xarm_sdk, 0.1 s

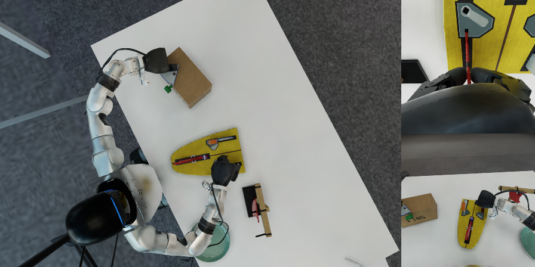R 369 -68 77, 40 -10 -91, 23 97 0, 3, tips -20 77 118, -20 95 119, -53 48 55. L 288 391 127, 9 -3 -100, 89 -44 9, 7, tips 21 76 118, 26 100 116, 58 47 55. Camera 298 64 1049, 2 4 -100, 92 -40 0
right.set_servo_cartesian([368.9, -68.3, 77.5, -179.8, 24.2, 166.5])
right.set_gripper_position(24)
right.move_thumb(-20.1, 76.6, 118.4)
right.move_index(-20.2, 94.9, 119.2)
right.move_middle(-53.4, 47.6, 54.9)
left.set_servo_cartesian([287.6, 390.6, 127.1, 174.7, -0.6, 64.0])
left.set_gripper_position(59)
left.move_thumb(21.0, 75.8, 117.8)
left.move_index(26.4, 100.1, 116.3)
left.move_middle(58.0, 47.0, 55.3)

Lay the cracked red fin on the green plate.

right.set_servo_cartesian([361.8, -62.6, 85.3, -180.7, 23.4, 167.1])
right.set_gripper_position(0)
right.move_thumb(-20.1, 76.6, 118.5)
right.move_index(-20.2, 95.1, 119.3)
right.move_middle(-53.4, 47.6, 54.8)
left.set_servo_cartesian([267.6, 402.8, 118.7, 177.7, 0.1, 62.4])
left.set_gripper_position(53)
left.move_thumb(21.0, 75.6, 117.8)
left.move_index(26.5, 100.6, 116.5)
